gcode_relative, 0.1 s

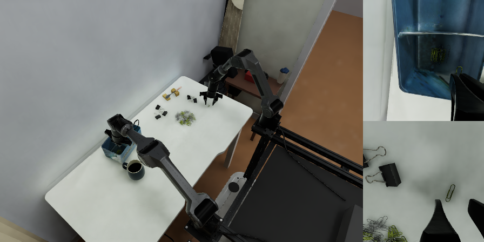R 382 -383 35, 4 2 -100, -87 -50 -5, 41. L 563 224 120, 20 -2 -98, -96 -22 -19, 5. Camera -98 575 1120, 38 -51 -77, -80 -60 0

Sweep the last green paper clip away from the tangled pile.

T1 G91 G1 X0.0 Y0.0 Z0.0 A0.0 B0.0 C0.0 S41.8
T2 G91 G1 X1.3 Y0.5 Z-0.2 A-0.1 B-0.1 C0.1 S0.0
